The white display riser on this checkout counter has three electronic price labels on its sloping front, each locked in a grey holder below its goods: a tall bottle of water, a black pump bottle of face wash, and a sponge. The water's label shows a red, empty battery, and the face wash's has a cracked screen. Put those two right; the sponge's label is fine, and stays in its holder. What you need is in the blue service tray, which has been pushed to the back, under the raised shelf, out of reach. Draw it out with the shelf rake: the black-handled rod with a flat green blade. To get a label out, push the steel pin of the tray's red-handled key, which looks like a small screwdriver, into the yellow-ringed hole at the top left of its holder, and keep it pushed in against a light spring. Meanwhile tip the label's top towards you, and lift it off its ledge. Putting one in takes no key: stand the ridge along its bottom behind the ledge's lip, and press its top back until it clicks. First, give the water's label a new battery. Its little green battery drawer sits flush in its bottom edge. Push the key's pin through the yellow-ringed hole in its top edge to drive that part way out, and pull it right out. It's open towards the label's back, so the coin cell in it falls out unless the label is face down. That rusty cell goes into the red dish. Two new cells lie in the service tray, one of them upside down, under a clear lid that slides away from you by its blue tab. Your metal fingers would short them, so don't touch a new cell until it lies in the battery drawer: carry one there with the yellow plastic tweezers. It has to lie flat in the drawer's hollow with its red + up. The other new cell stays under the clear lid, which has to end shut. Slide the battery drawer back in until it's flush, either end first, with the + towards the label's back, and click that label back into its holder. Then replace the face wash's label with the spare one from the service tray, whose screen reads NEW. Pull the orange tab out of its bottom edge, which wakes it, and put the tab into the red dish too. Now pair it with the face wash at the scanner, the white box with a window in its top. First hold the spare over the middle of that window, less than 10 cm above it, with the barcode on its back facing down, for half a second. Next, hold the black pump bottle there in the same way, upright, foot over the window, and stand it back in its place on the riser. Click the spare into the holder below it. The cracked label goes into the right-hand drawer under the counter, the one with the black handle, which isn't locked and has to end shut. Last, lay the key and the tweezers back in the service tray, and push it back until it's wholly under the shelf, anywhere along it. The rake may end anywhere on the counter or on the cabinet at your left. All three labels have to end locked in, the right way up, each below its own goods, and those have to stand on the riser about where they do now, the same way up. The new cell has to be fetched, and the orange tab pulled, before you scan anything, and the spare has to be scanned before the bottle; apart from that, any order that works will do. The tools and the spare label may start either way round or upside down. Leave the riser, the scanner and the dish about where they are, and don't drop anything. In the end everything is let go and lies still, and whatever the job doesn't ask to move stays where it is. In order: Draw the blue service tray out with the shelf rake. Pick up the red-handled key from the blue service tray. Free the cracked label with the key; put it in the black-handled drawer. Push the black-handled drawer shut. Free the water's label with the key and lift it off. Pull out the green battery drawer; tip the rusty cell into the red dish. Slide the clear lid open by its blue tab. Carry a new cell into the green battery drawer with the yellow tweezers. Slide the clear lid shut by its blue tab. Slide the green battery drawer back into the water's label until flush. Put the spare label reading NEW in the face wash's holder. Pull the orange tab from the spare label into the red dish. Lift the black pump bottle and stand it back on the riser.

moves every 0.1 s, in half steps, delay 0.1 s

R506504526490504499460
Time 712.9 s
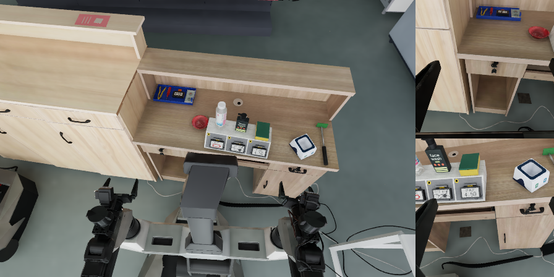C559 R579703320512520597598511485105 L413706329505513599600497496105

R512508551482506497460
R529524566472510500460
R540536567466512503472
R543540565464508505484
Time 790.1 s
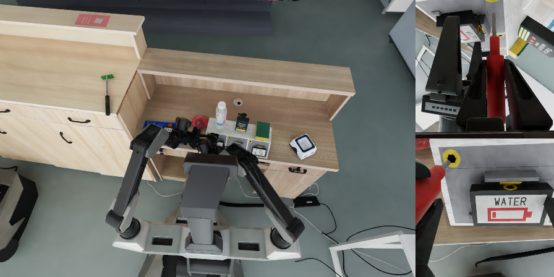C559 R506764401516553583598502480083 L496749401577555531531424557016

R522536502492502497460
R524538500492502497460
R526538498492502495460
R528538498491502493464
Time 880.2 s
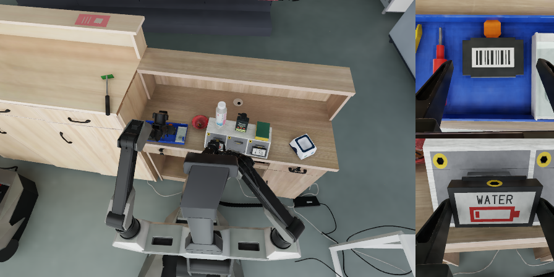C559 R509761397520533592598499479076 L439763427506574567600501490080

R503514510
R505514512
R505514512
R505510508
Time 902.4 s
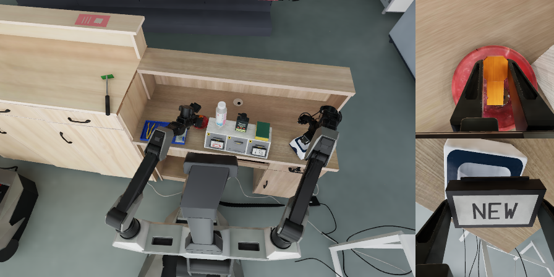C559 R629751400502597522581485556075 L487762445549554568581501441021

R499508492
R502506494
R502504496
hold
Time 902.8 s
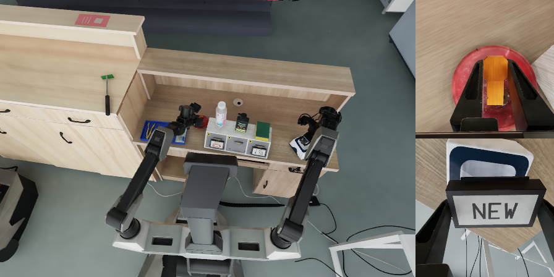C559 R629752399502598521582487556075 L487762445549554568581501441021

hold
hold
hold
L500516498
L502530498500500496490
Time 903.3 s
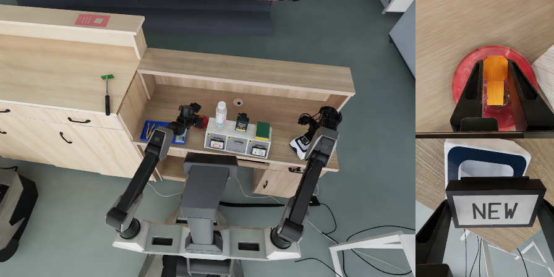C559 R629752399502598521582487556075 L487762446549554568581501441021

L502544496
L500550496
L502530498498500500514
L502508500500500498512
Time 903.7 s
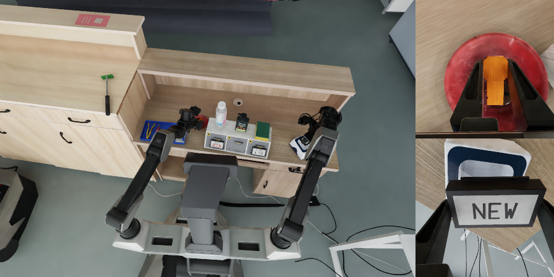C559 R629752399502598521582487556075 L487770445549554568581500441022

L502502498500500498511
hold
L502502496
hold
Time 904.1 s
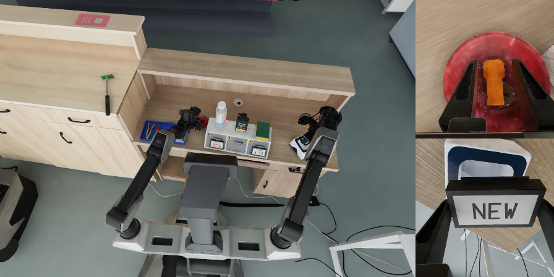C559 R629752399502598521582487556075 L487770445550553568581500441032

hold
R494498500
R490496499
R473486494504504502490
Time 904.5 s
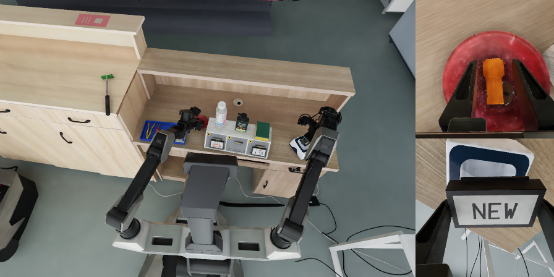C559 R629753398501598519582488556075 L487770445550553568581500441032

R461470491510506501490
R437466485514508501490 L500472494
R425468486518512501490 L497444488498500502500
R439474487514506501490 L497442492
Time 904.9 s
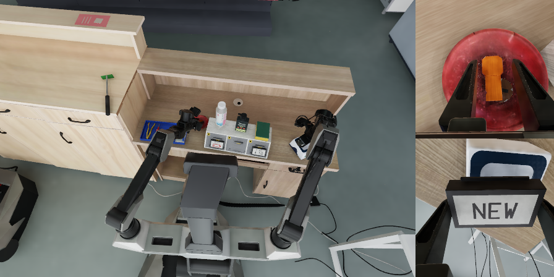C559 R620752396502597526587485548075 L486767444549555567581499441032

R445480488512504501490 L478446500498496502517
R447486492514510501490 L454462500490492505517
R439492485514512501490 L436464503485488507510
R455490494510504499490 L451470510492490505500
